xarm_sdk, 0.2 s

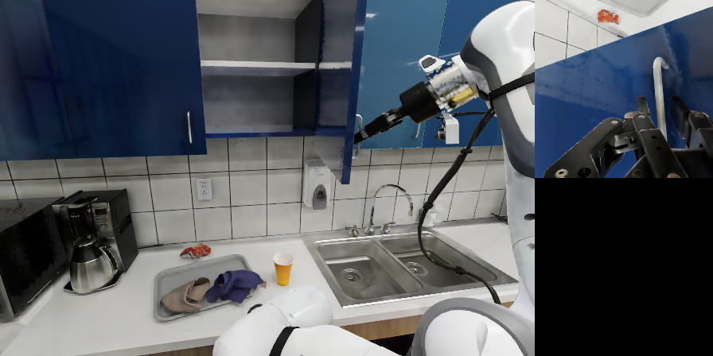R 193 -238 673, 58 58 -57, -71 71 0, 27. Camera -364 86 751, 94 -17 -28, -18 -98 0
arm.set_servo_cartesian([193.0, -238.1, 673.0, 179.7, 55.2, -135.4])
arm.set_gripper_position(256)

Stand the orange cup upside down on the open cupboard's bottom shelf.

arm.set_servo_cartesian([190.8, -241.1, 674.2, 179.9, 55.3, -135.7])
arm.set_gripper_position(251)
